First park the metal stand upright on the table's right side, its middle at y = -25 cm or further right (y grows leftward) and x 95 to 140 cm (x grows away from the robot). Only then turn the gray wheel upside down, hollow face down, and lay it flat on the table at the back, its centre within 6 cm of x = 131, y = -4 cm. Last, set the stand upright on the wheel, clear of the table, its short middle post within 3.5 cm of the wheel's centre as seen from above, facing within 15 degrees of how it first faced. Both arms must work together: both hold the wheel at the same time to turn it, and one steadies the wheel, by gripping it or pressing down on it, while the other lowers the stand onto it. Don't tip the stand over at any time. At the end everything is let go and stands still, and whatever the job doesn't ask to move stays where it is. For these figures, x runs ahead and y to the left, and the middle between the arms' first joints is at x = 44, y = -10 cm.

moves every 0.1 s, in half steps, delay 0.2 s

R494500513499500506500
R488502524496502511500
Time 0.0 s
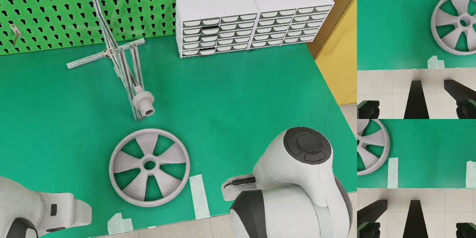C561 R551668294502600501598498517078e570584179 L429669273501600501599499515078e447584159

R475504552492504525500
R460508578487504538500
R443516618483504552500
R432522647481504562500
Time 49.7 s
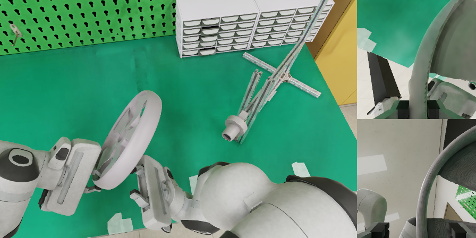C561 R479665301439422514478534592059e542597260 L449684303580560496539453579017e436581213

R709504559440498461500 L484538570508492524490
R709512534431504464500 L478556604510490534490
R705526513426512469500 L475572630509486540490
R692552491423520478500 L471586655510484548490
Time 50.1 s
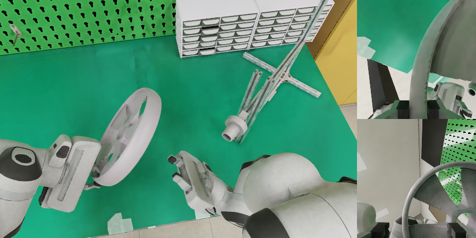C561 R508670314424443532486562577059e555592256 L447687311573568503540453578017e437582217

R682574479421526486500 L469598669511482553490
R674586492423530497500 L465604679510482557490
R669592511429534502500 L462606682510482559490
R661570552438536507500 L460606686512482561490
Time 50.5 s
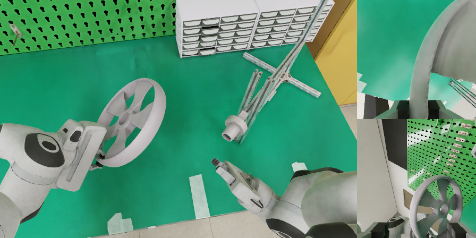C561 R532680315423467555500585552059e565586248 L444696328557581514543456579017e438587227

R654550584445534511500 L459604690512482561490
R639528624455532513500 L462600684512482557490
R626516652463530512500 L461596676513482555490
R613510668467528513500 L465586656514484549490
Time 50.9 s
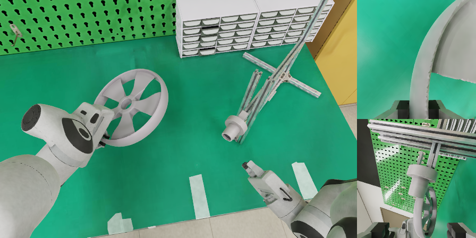C561 R555689325434485574506597524059e570586247 L439709351531592523547464580017e443597243

R608508673472526511500 L470576639513488543490
R595506669474524512500 L476560614510490534490
R585504663478522512500 L480546594509492528490
R569504642482518511500 L484532568508494522490
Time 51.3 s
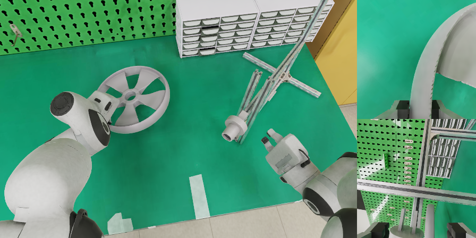C561 R571687350443495582506599510059e570588251 L436718368511595528549470582017e448609255

R558504624486516512500 L487522549507496516490
R545508593490514510500 L492516535506496511490
R536510571494512509500 L493512527504498511490
R525514543496510510500 L494512525504498511490
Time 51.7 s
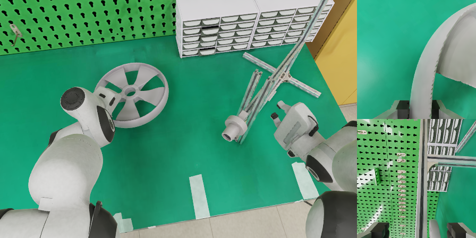C561 R579684369448500585504600502059e569591257 L434721373507595530549471582017e450616259

R521516522496510510500 L494512523504498511490
R517516509497510508500 L497514520505498509490
R516514503499510508500 L500512514503498505490
R514512502499508508500 L499508508
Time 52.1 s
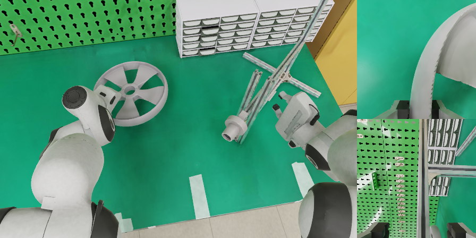C561 R581684374449501586503600501059e569594260 L434721375503595531549471582017e451617260

R514512502499508508500 L497502504
R510512500499506506500 L496496499
R508508499499504504500 L498494498
R504504499 L499496496
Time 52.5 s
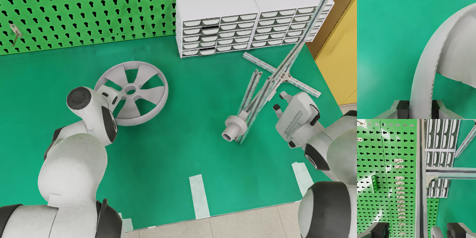C561 R582686374451501587501600500059e569594261 L434723377502595532549471582017e451619261

L501496496
L501498494
R498496500 L501498494
R498496500 L501498494
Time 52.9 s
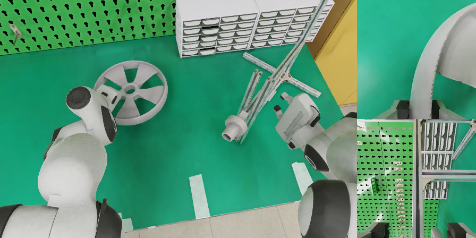C561 R583686374452501588500600499059e570595262 L433723376502595532549471582017e451619261

R498496500 L501498494
L501498494
L501498494
L501498494
L501498494
L501496494
L501496496
L502496498
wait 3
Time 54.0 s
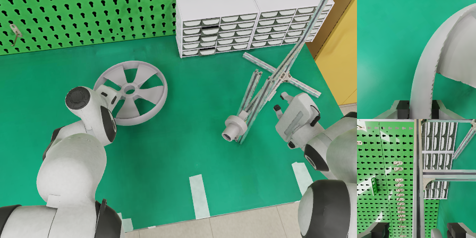C561 R583686374452500588500600500059e570595262 L433722376502595532549471582017e451618261

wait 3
L498514500499496504490
L496528499501492508490
L496556499500488514490
L494582501501484518490
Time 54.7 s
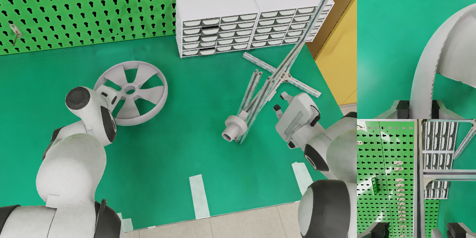C561 R583686374452500588500600500059e570595262 L434723376502595532548472583017e452619261

L495596505501486518490
L496600510503490517490
L495584515504496513490
L494566521505498509490
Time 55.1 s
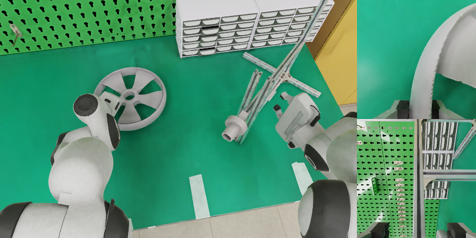C561 R583686374452500588500600500059e570595262 L434734373496595530544475586017e454623263

L493540527505498507490
L495522528505498505490
L498514526503498505490
L496514524
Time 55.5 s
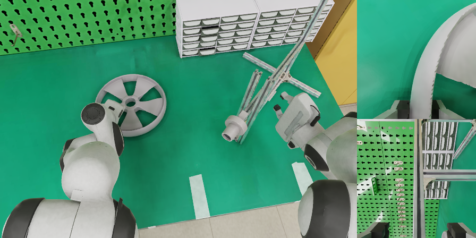C561 R583686374452500588500600500059e570595262 L433740373493595530544476586017e455628265

L494514521
L495514519
L495514517503500505531
L498512512501500504531
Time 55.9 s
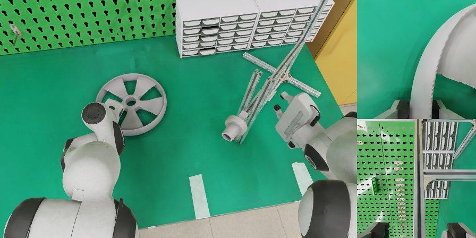C561 R583686374452500588500600500059e570594262 L433740374493595531544475586017e455629265

L499508506502500502529
L500510498500500502508
L501512492
L500510490
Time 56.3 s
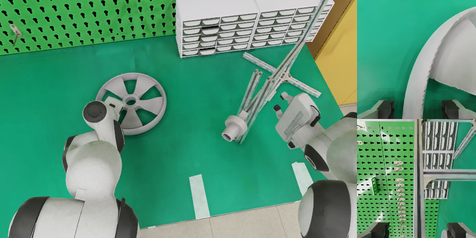C561 R583686374452500588500600500059e570594261 L433741377492594533544474586049e456632266

L499506492
L502494488
L503484482
L505458472
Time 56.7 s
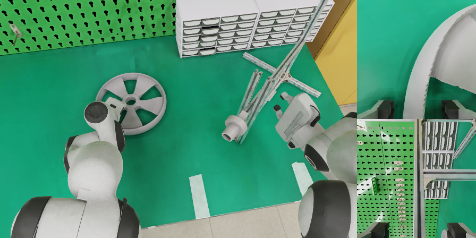C561 R583686374452500588500600500059e570594261 L433741377491594532545475586049e457631266

L509432461
R494502509 L502398468503500492500
R489502518 L496370475507502483500
R476502543 L473374505520506465491
R466502565 L456390531533512449491
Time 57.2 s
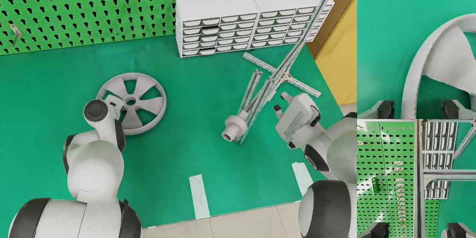C561 R583686374452500588500600500059e569595262 L433732377491593535544472585049e454627264

R459504584 L441416559541516440484
R459514598 L431430581547516441487
R466522590 L455466582536514458477
R474526579 L485502577527510474495
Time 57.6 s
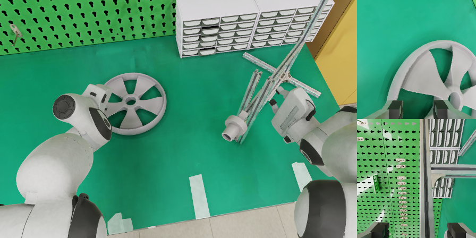C561 R576683382450498587500600502059e568596264 L424719385518584552536445576013e437622263

R488526559 L516528560515508486486
R496524544 L537538547510508492500
R500520533 L531520534507506493500
R501518529 L518500525507506495500
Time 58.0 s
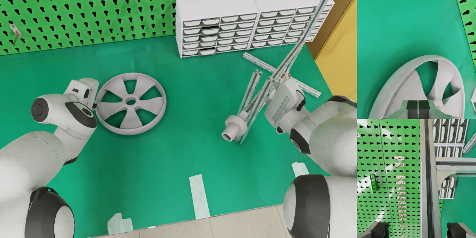C561 R574684387450499587500600502059e566599267 L423724391525579556533439572001e428628265

R500516522 L507484519509504495499
R497512516 L504476515509504497499
R499506508 L504476511507504497499
L505478509507504497499
